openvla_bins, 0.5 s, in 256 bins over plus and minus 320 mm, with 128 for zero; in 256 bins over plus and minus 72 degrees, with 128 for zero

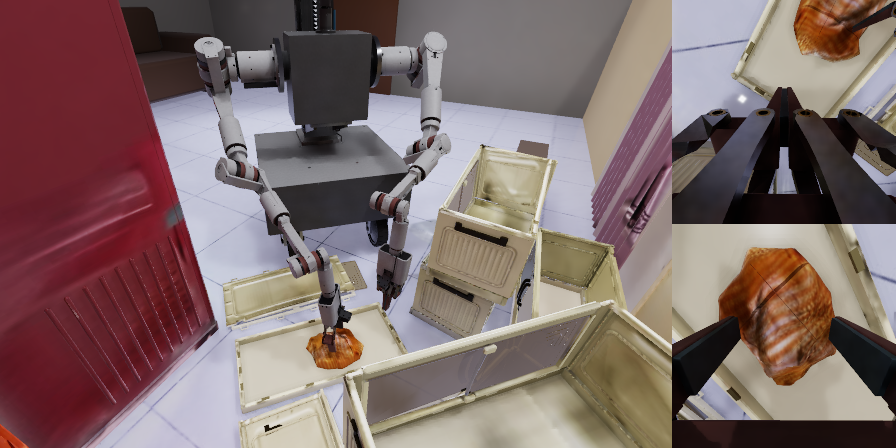R 2 347 984, 11 84 54, -26 54 -80, 77. L 148 238 961, -5 86 50, -78 -35 52, 0. Camera 906, 0 -83 -56

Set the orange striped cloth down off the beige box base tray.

126 133 134 127 127 125 253 128 128 128 128 128 128 0
